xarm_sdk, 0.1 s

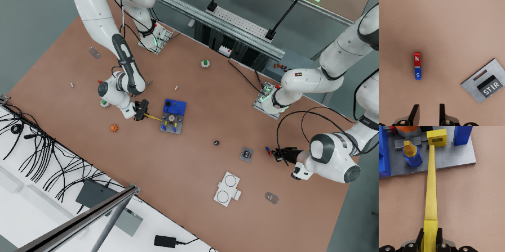R 526 -186 46, -7 31 -95, 98 18 -1, 17. L 325 632 130, -12 -23 -97, 83 -56 4, 27. Camera 594 201 971, -16 -10 -98, -51 86 -1
right.set_servo_cartesian([526.3, -185.7, 45.7, -179.2, -18.2, 100.1])
right.set_gripper_position(160)
left.set_servo_cartesian([324.8, 632.4, 129.9, 177.9, 15.0, 55.3])
left.set_gripper_position(257)

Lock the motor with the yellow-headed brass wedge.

right.set_servo_cartesian([536.7, -175.7, 33.2, -179.7, -18.3, 101.0])
right.set_gripper_position(0)
left.set_servo_cartesian([305.9, 652.3, 82.2, 180.1, 15.0, 55.4])
left.set_gripper_position(256)
